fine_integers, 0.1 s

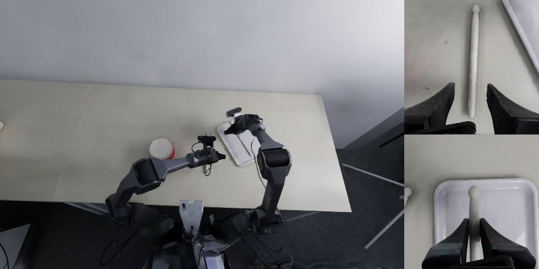R 445 -196 63, 31 17 -94, 48 -88 0, 14. L 279 -54 71, 36 3 -93, 3 -100 -2, 45. Camera -120 -38 1068, 46 1 -89, 6 -100 1
44481,-19571,6280,-29128,-7466,-5272,1428,27940,-5374,7145,-30616,-317,-5689,4530

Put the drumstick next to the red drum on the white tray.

44328,-19476,4222,-29129,-7365,-5179,0,27670,-5440,4274,-30757,-182,-5754,4386
